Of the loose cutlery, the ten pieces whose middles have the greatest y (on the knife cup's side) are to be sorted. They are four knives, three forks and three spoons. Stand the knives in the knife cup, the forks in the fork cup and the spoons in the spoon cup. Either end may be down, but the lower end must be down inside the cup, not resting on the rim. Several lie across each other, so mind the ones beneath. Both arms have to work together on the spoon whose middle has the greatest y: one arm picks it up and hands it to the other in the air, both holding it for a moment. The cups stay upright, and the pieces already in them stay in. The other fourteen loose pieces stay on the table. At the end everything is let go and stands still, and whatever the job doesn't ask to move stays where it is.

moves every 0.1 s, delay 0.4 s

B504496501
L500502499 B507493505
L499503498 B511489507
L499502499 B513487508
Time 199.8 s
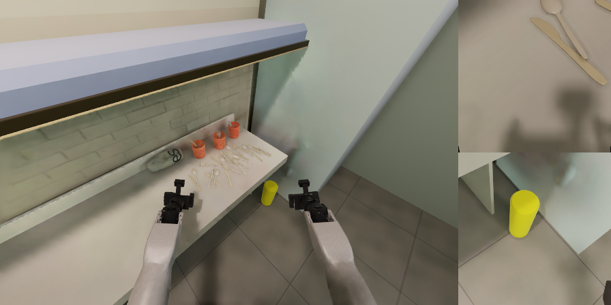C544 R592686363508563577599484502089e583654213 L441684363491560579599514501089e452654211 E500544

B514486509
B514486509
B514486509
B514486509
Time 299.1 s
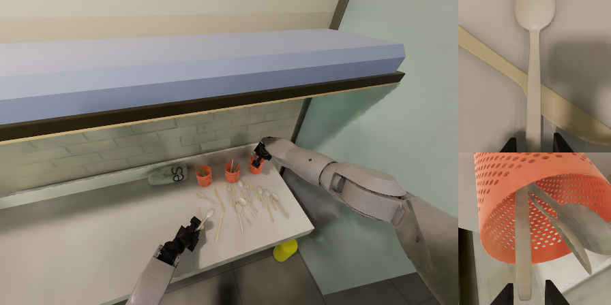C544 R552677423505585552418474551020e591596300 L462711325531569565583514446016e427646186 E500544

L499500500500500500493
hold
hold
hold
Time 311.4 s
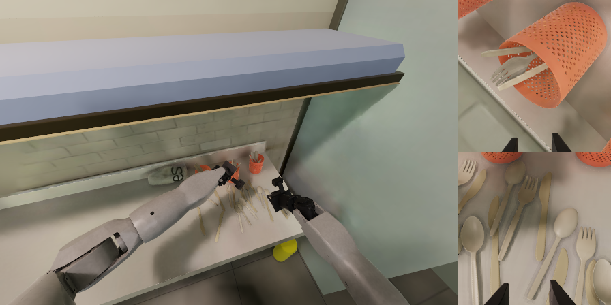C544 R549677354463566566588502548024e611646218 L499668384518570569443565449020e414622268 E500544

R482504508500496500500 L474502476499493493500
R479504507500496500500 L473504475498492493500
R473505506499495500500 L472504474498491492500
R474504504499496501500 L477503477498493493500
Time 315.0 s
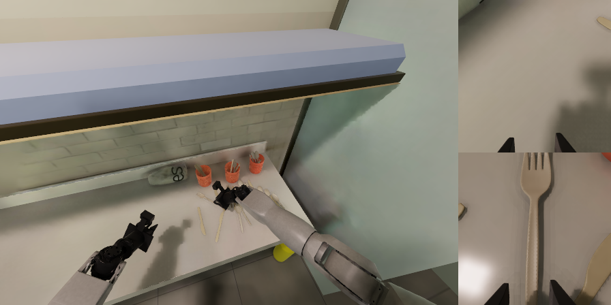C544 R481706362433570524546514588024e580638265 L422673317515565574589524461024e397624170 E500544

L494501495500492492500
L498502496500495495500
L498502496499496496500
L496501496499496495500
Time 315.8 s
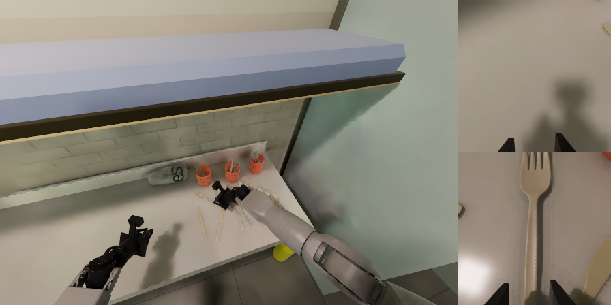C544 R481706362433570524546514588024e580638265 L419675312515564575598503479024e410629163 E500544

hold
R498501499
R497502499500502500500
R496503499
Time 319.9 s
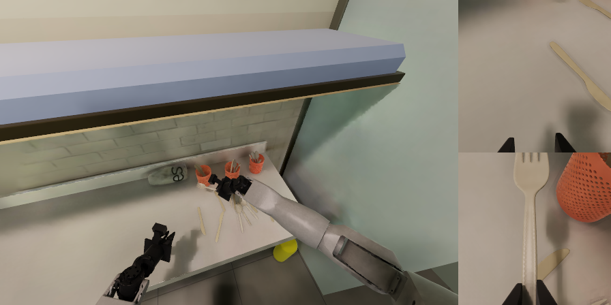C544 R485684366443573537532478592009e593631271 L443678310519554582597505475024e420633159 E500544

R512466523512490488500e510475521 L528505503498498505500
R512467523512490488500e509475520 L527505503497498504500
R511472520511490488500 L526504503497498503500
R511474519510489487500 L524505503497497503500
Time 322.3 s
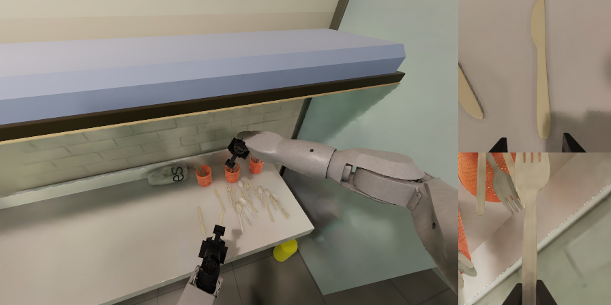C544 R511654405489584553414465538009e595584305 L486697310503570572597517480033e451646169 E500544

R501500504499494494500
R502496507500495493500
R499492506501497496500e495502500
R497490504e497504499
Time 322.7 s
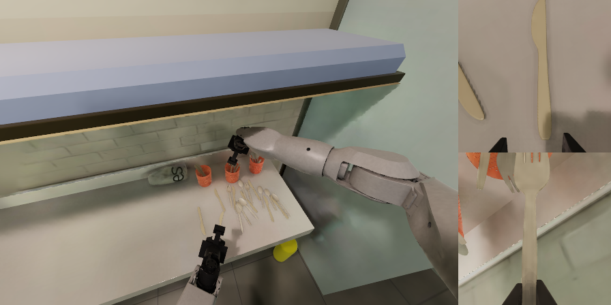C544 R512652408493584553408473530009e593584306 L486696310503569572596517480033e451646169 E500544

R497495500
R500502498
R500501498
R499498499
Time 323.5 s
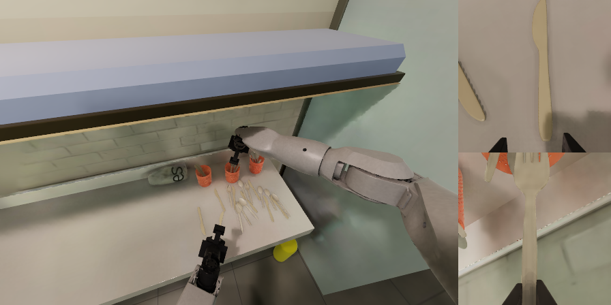C544 R513652410496585553405480525009e591585306 L486696311502569572596517480033e451647169 E500544

hold
R499508500 L501504505
R499517499 L502508510
R496528497 L502516515
R496540494 L502520517500499500500
R497533494e491523492 L502516512
R496528494e491522492 L502514507
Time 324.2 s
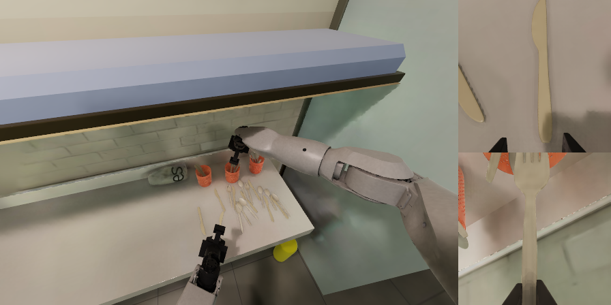C544 R513653410496585553405480525009e590586306 L486698311502569572596517480033e451647170 E500544

R496526496 L501515503
R498520498 L501511502
R497516498 L501506500
R497516498
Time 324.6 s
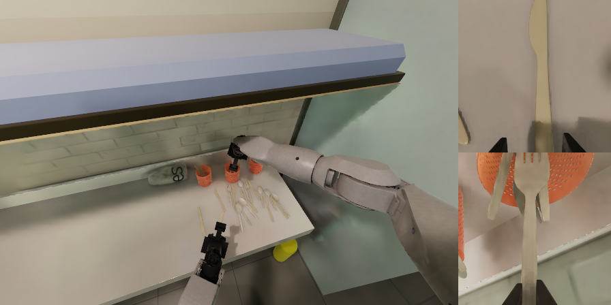C544 R512663409497585553405481524009e587591304 L486705316501570571597518481033e453649175 E500544

R498516498
R498514497
R499511498
R499508500e496509495
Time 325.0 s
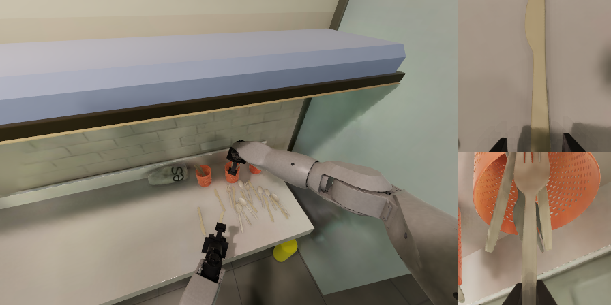C544 R511671408496585552405480525009e584595302 L486708317501570572597518481033e454649176 E500544

R499508500e496510495
R498512497
R498512496
R498508498500500501514
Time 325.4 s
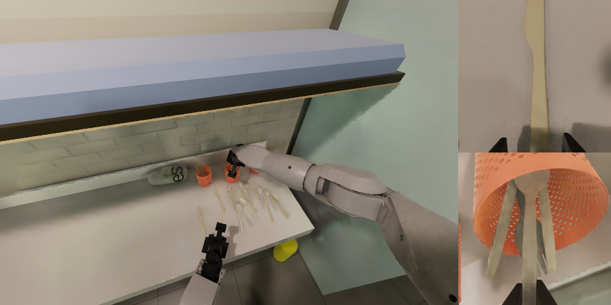C544 R511675408496585553405481524009e583597302 L487708317501570572597518481033e454649176 E500544

R499504499500500501513
R500502500500500500509
hold
hold
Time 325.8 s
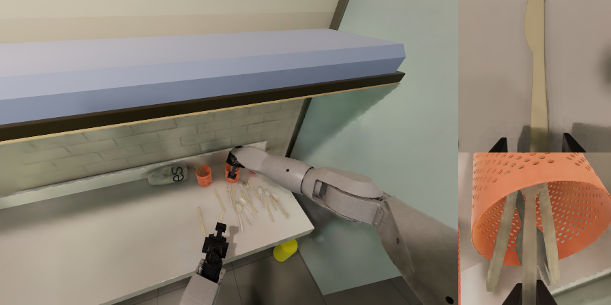C544 R510678407496585553405480525010e581600300 L487708317501570572597518481033e454649176 E500544

hold
hold
L500502500
L500504500
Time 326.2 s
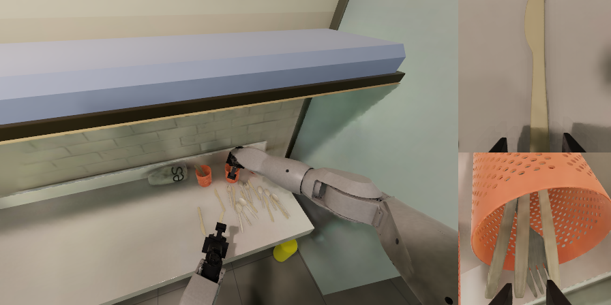C544 R510678407496585553405480525021e581600300 L487708317502570572597518481033e454649176 E500544

L500506500
L500508499
L500507500
L500506500
L500505500
L500504500
L500504499
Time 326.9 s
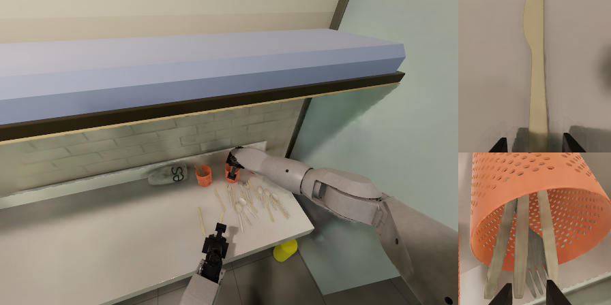C544 R510678407496585553405480525021e581600300 L487710317502569572597518481033e454650177 E500544

L500504499
L500504498500499500467
L500504499500500500467
L499503498499500500481
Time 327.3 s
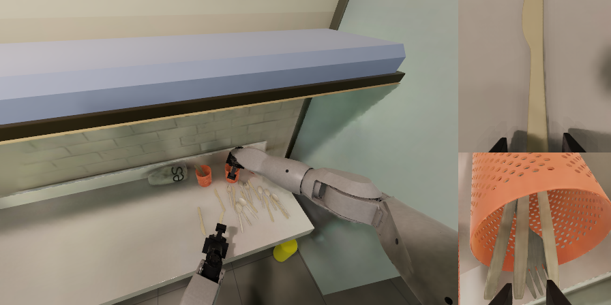C544 R510679407496585553405480525021e581600300 L487711318502569572597518481033e454650177 E500544

L499502499499500500488
L500502499499500500488
L500501499500500500488
hold
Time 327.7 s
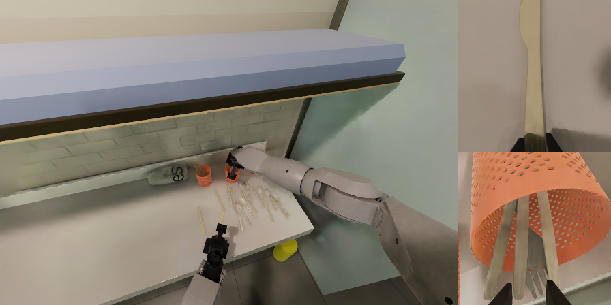C544 R510679407496585553405480525021e581600300 L487711318502569573597517482012e455650177 E500544

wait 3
R502495495500502502500 L499490499500500500506
R504490491501505504500 L499480499
R508489487501508506500 L498469501501503502500
R515492487500510507500 L498460505503506504500
R517495488500510506500 L494461506504506505500
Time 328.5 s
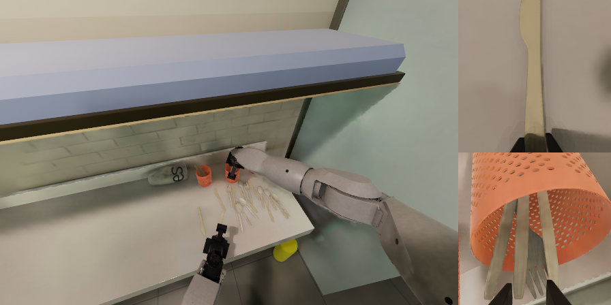C544 R510679407496585553405480525021e581600300 L487711318502569573597517481012e455650177 E500544

R517496485500512508500 L493464509506510508500
R517495482501514511500 L496466510507514510500
R519495479501515512500 L493466513508516512500
R524499479500516511500 L489465517509515512500
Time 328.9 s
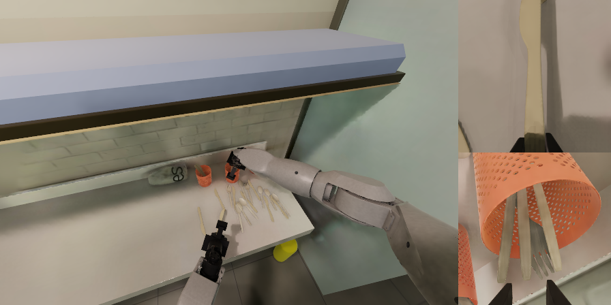C544 R511674404494584555409473533021e588601299 L487703318503569572596519478012e451649177 E500544

R525501480499516512500 L487466519510514513500
R522500480499515512500 L489466519510515513500
R522500480500514512500 L492467520509515513500
R522500480500514512500 L492467521509515513500e461487529
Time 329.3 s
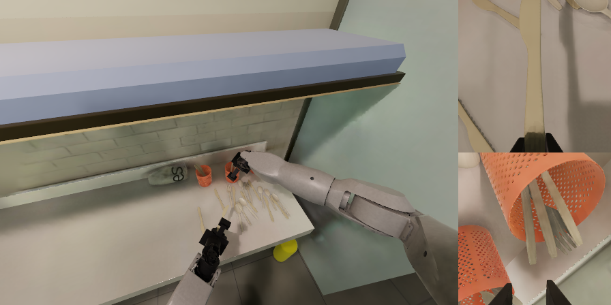C544 R518671397493581558424458550021e599605293 L487691320509564576586534461012e435647181 E500544

R523502479500514513500 L489467525510513514500e464486530
R523503480500514513500 L490468525509513513500
R523504479499514513500 L491469526509514514500
R522504479498514513500 L488469528509513515500
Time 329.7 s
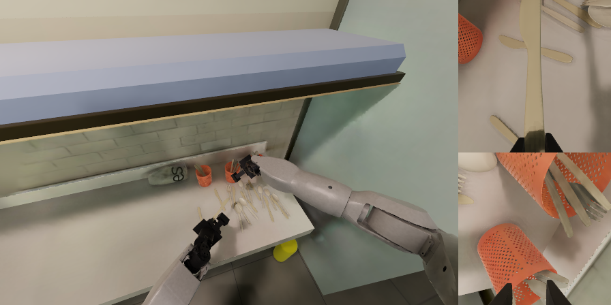C544 R526669391492580560444446564021e609610285 L482680326514558580569553450012e417643191 E500544

R521504479499514513500 L487470531509512515500
R521504479499514513500 L488471531509512515500
R521505478498514513500 L489472532508512516500e479481533
R521506478498513513500e509522463 L487474533507511516500e482481532
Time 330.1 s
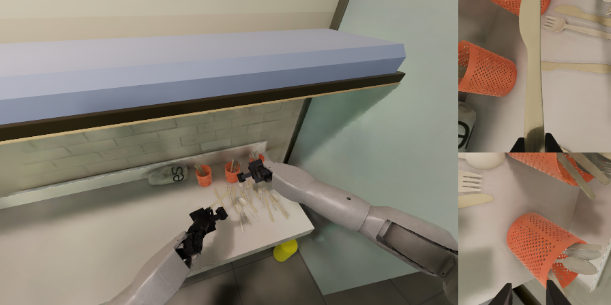C544 R534669384489578562469438572021e617616275 L478671335518553583547569445012e403637203 E500544

R521506479499513513505e506523461 L487475534507511516500
R520507477499514514505e504523459 L488476534506511517500
R519510473497514515500 L486478535505509518500
R521510474497514515500 L486476537505509518500
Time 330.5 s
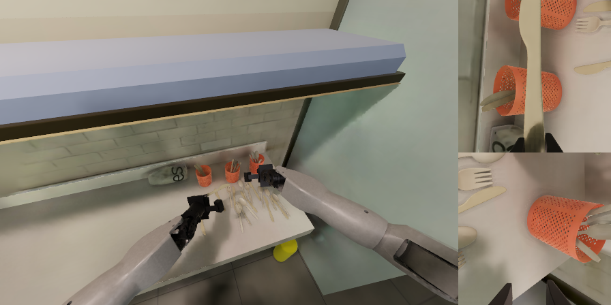C544 R542668378487576564496435576021e623621264 L474662346522550584521582446012e393629217 E500544

R521509476497513515500 L488478537503509518500
R520508478498513514500 L488480536502508518500
R517509478498512514500e491521458 L487481537501507518500
R516509477497512515500e486522458 L488481536500508518500
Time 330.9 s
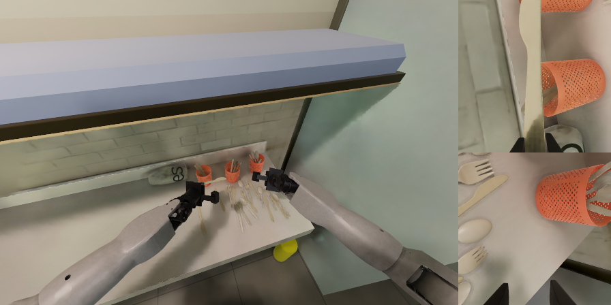C544 R550668372485573567523437574025e624629250 L470656358522551583493586450012e388622230 E500544

R511510477497512516500 L489483535499508518500
R510510477497512517500 L490484535498507518500
R510509480497512516500 L491486533496507517500
R509507482497512515500 L495487532495508516500
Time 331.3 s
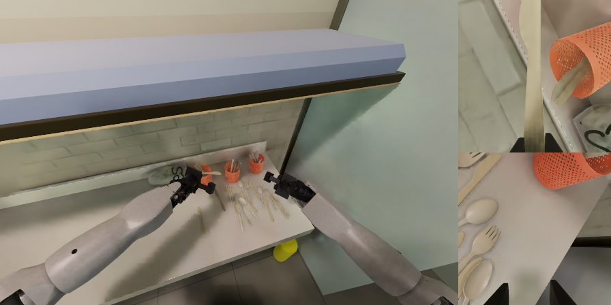C544 R560669367485571569545443569025e625634237 L465653369518556581469581451012e387616241 E500544

R507506485497511516500 L496488530494508516500
R506506485497511516500 L495490529493507515500
R503505490498507510500 L500490520496505508500
R500504491499506509500 L501491517496505507500
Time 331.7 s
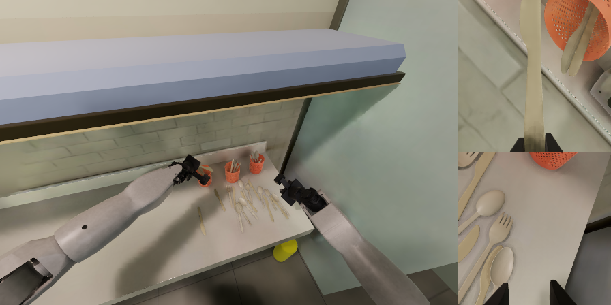C544 R566671360482569570567457560025e619641223 L458650381509564576444566451012e388610253 E500544

R501501493499507511500 L499496514493506509500
R506500494499507510500 L500499513493506509500
R500503493498506509500 L502493514496505506500
R500502494498506509500e478507490 L502494511497504505500
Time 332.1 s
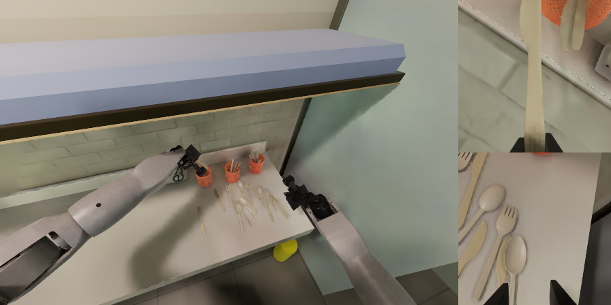C544 R571673356480568571582472550025e611646213 L455648391502573569428549450012e392606264 E500544

R501500496499506509500e478507491 L501495510497503504500
R500500496499505508500 L501496509498503503500
R498500496499502505500 L503497505499503502500
R501501496499503505500 L505498501
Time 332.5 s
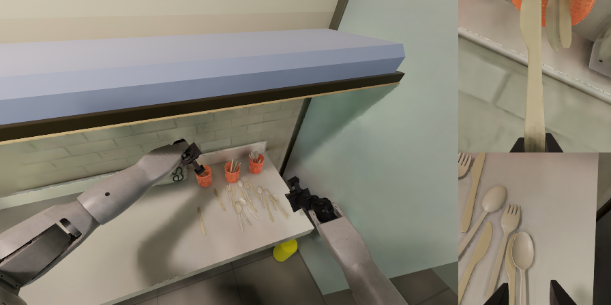C544 R572674354478566572590485542025e604649208 L454650395497579561419534452012e396603271 E500544

R504500496499504506500 L504498500
R504500496499504506500 L504498500
R499500497499501503500 L504498500
R498499499 L504498500
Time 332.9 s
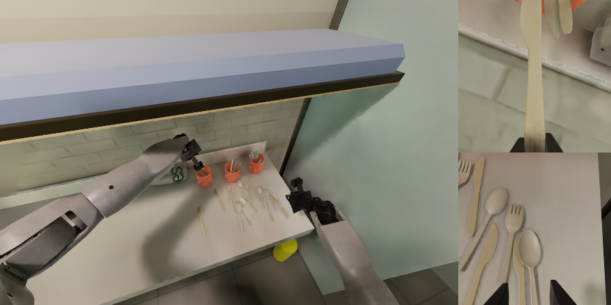C544 R573674352476565572593494536025e598651206 L453649398496581559417530453012e398602274 E500544

R499498500 L503498500
R499497500 L502499500
R499497500
R499498500
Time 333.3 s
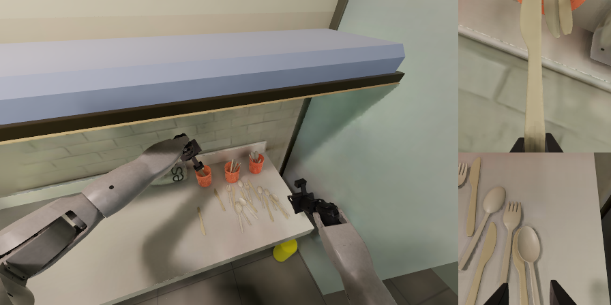C544 R575675351476565572595499532025e595651204 L453648398496581559417530453012e398602274 E500544

hold
hold
L501508500
L502517499
L505530498
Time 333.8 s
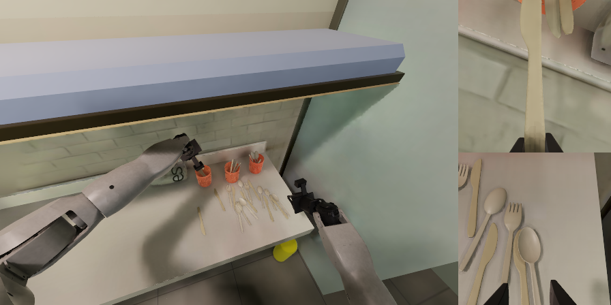C544 R574674351476565572595499533025e595651204 L453648398496581559417529453012e398602274 E500544

L505538497
L503533495
L503530495
L502525498
L501518499
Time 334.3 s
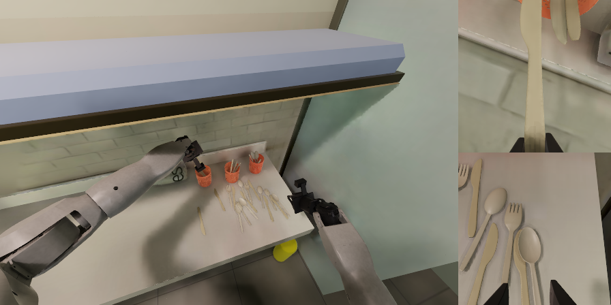C544 R574674351476565572595499533025e595651204 L454653400496580560416530455012e399603274 E500544

L502517498
L502517498
L501517498
L501515497
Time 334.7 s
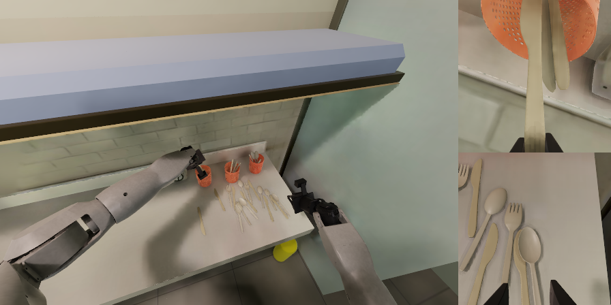C544 R574674351476565572595499533025e595651204 L456664398496581559416529455012e402607274 E500544

L500512498
L500510498
L500510499
L501511498
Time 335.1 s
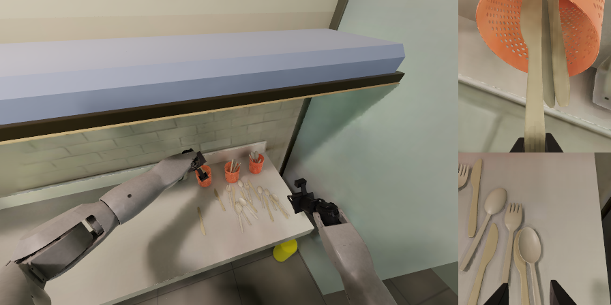C544 R574674351476565572595499533025e595651204 L457669398496580559416530454012e404608274 E500544

L501511498
L501508498
L499505498499499499514
L499503499500499499514
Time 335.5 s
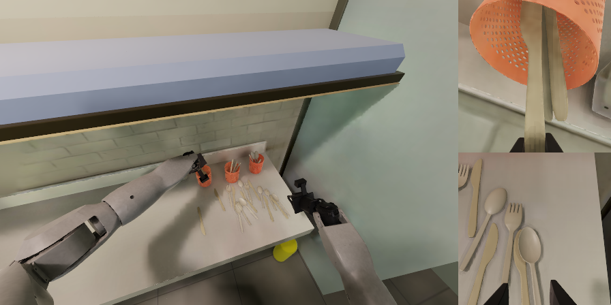C544 R574674351476565572595499533025e595651204 L457671398496580559416530454012e405609273 E500544

L498504498500500500509
L499504498
L498503498
L499502499
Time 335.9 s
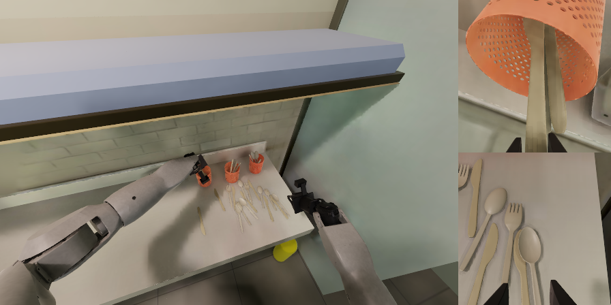C544 R574674351476565572595499533025e595651204 L458673398496581559416530454020e405610273 E500544

L499502499
hold
hold
hold
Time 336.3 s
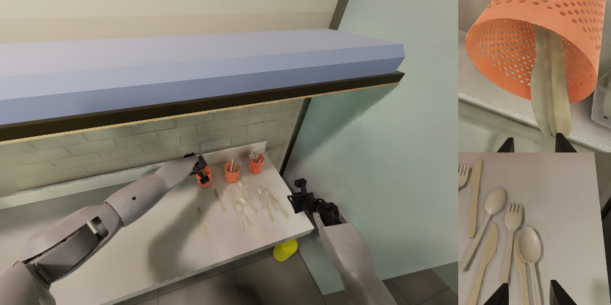C544 R574674351476565572595499533025e595651204 L458674398497581559416530454025e405610273 E500544

R493500500 L499495495500497498500
R485500500 L498491489501495496500
R475501500500500501500 L494490478501491493500
R468501500499499502500 L490488473502488490500
R466501501 L485492469502486489500
R467500502500499501500 L483497467501486489500
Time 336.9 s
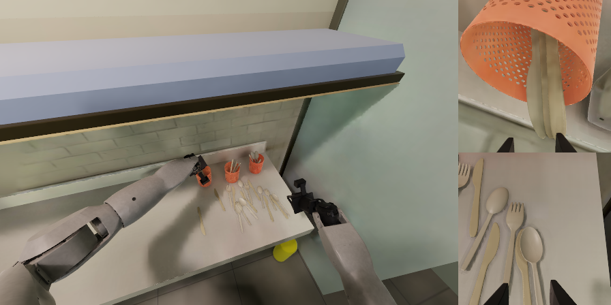C544 R573675351475565572594499533025e594652204 L457674397496581559418531452025e404611272 E500544

R468501502499500502500 L484500466501486488500
R467503501 L485500466501486488500
R467503502499500501500 L484501466501487488500
R467504502499499502500e484502505 L484501466501487487500
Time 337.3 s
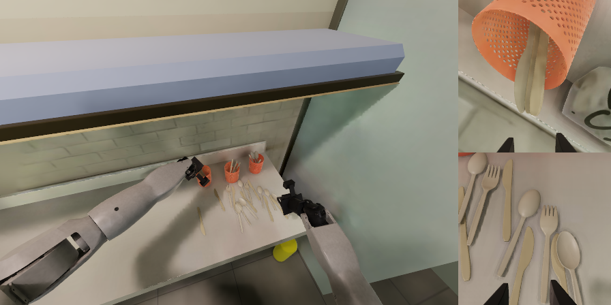C544 R562676350473566570594502534025e589653204 L455669389497579562430543442025e398612265 E500544

R469506502 L483502466501486488500
R470505502499499501500 L484504466501486488500
R469506501498499501505 L486505465501487487500
R466505501499499502505 L485505465500487487500
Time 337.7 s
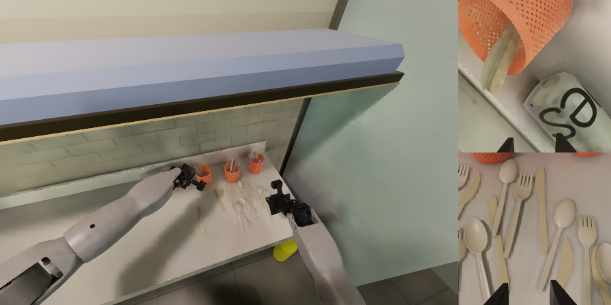C544 R546676350470566569593505536025e580654206 L449667375500577563455556431025e389613251 E500544

R468506502499500501505 L484506465500487488500
R469507501499500501500 L484505466500488487500
R470506502499500501500 L485507464500488487500
R472506502499500501500 L484508463500487486500
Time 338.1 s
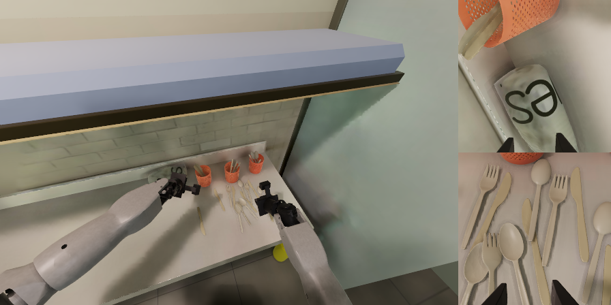C544 R534679349467567567592508537028e574654207 L443667364502575566482565426025e383613238 E500544

R473506502499499501500e490499507 L484508462500486485500e495502455
R474506502499499501500e493499508 L484509460499485484500e498504451
R476505503499499502500 L483509459499484482500e501506447
R480506503 L483510456499482480500e503507443
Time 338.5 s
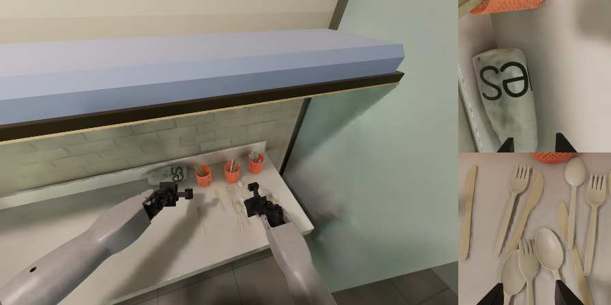C544 R521682349466568565592510538031e566654208 L437667353503573568506568427025e379612225 E500544

R479506503499500501500 L482510455499481479500e507508439
R478507502498499501500e496499509 L482511453499480477500e512511435
R479507502e500500510 L481511453499479476500e518514432
R483506503499499501500 L480512452499478475500e523516430
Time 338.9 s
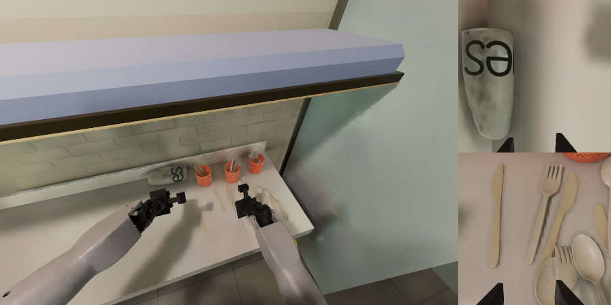C544 R511684348464568563591512540031e563654210 L432667346505572569523567429025e377613214 E500544

R490509503 L481512453499477473500e528518429
R490511502499500501500 L481513454499477473500e533519430
R489511502e504500508 L482513456499477473500e538520433
R490510502499500501500e506500509 L484513458499478473500e541520437
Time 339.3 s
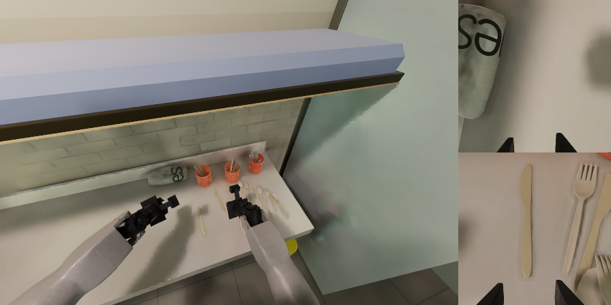C544 R501687348461569561590515541031e559654213 L428668337507571571546560435025e380615200 E500544

R494509503 L487513462498480475500e542520445
R502511504 L491513468498482477500e541518455
R503512503 L495510476499485480500e538517467
R502510502e510500506 L498507483499489484500
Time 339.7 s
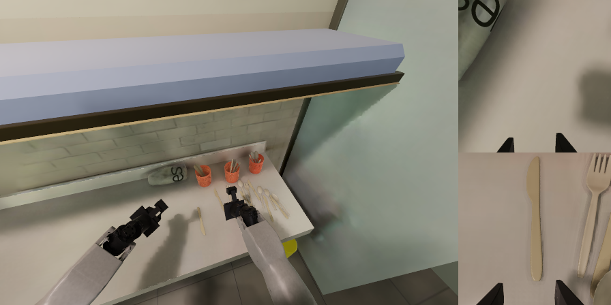C544 R496691348459570559590518541031e559654214 L423670327509568572571546448025e388620185 E500544

R502506503e513500507 L500503491500493490500
R504502504 L499501495500494492500
R505501504 L499500495500493491500
R503501503 L498501493500492489500
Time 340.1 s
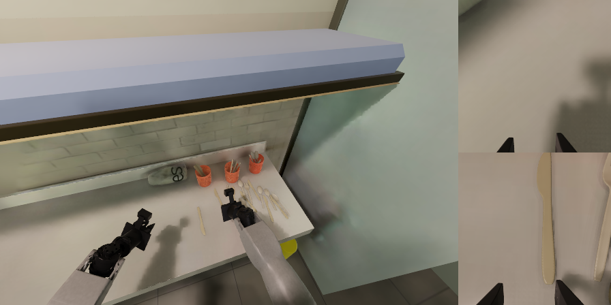C544 R494695348459570559590518540031e560654216 L419674317512567574592521466025e401627170 E500544

R502500502 L500504492499494490500
R502500502e510500505 L500504492499495492500
R501500502e512500506 L500502494499496494500
R502499502 L498500497500498497500
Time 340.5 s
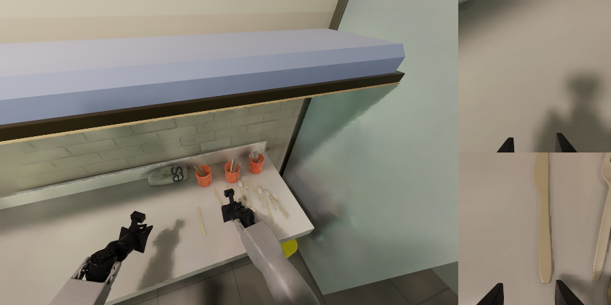C544 R495696348459570559590517541031e563654218 L417674315513565575596510475025e408630166 E500544

R502501500 L500500500e498498500
R499501498
R498501498
hold
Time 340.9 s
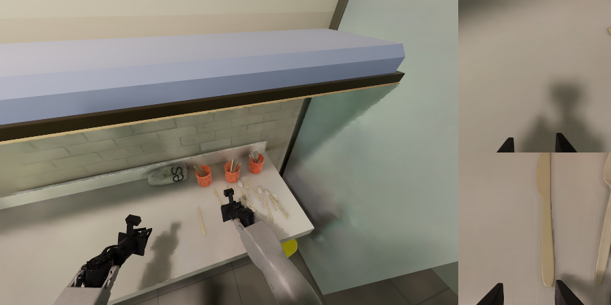C544 R495696349459570559590518541031e565654219 L417675312514564575598500481025e414632163 E500544

hold
hold
hold
hold
